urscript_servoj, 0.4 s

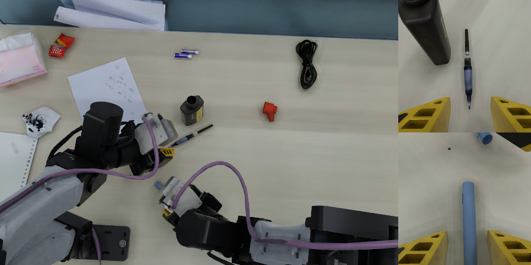R joints 83 86 9 33 21 19, 95 40 12, 44 62 -65, 81 -58 0, 34. L joints -19 67 14 3 30 30, 213 70 51, 37 -66 -66, -87 -50 1, 35. Camera 14 -15 796, 29 2 -96, 5 -100 0
servoj([1.4418, 1.4979, 0.1615, 0.5741, 0.3644, 0.3305]) # right
rq_move(163) # right
servoj([-0.3250, 1.1682, 0.2455, 0.0584, 0.5318, 0.5214]) # left
rq_move(159) # left

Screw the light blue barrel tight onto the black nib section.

servoj([1.4416, 1.5129, 0.1608, 0.5817, 0.3652, 0.3298]) # right
rq_move(255) # right
servoj([-0.3250, 1.1682, 0.2455, 0.0571, 0.5318, 0.5214]) # left
rq_move(163) # left
